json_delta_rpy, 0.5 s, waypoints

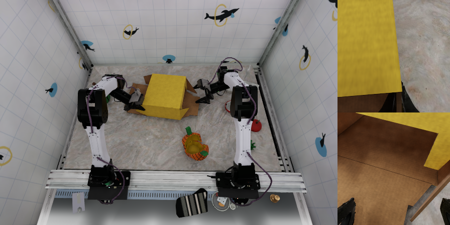R 470 -134 54, -5 87 -49, 99 10 9, 91. L 359 166 79, -19 -74 -64, -97 25 1, 3. Camera -165 -14 946, 50 4 -87, 2 -100 -3

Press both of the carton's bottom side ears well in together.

{"right": {"position": {"x": -15.5, "y": 4.1, "z": -5.9}, "rotation": {"roll": 0.7, "pitch": 5.6, "yaw": 0.4}, "grip": 1.00}, "left": {"position": {"x": -0.2, "y": 0.2, "z": -0.1}, "grip": 0.00}}
